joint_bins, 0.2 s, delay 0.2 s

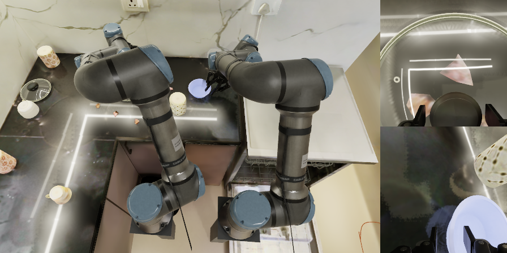R joints -80 -131 -84 -73 126 190, 614 -41 31, -34 54 -77, 20 84 50, 35. L joints -60 -126 -87 -57 90 29, 657 389 36, 0 0 -100, 0 -100 0, 73. Camera -145 17 977, 49 3 -87, 6 -100 1

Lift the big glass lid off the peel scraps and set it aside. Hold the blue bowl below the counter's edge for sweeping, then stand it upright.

128 128 128 128 128 128 0 128 128 128 128 128 128 98
